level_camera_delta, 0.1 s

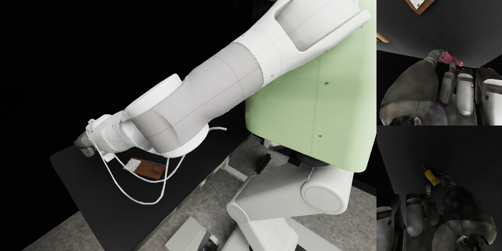R 152 540 1054, 3 71 70, 100 1 -5, 30, tips -47 -77 197, -44 -114 198, -24 -79 96, -4 -83 91, 16 -88 80. L -354 485 527, -9 95 28, -99 -11 4, 25, tips -43 78 196, -44 112 197, -25 76 99, -5 79 94, 14 82 85. Camera 564, 0 57 82, 100 0 0

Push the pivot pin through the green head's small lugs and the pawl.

R499506499499500500502t500500500i500501500 L500500500500500500475i500500500r500500500
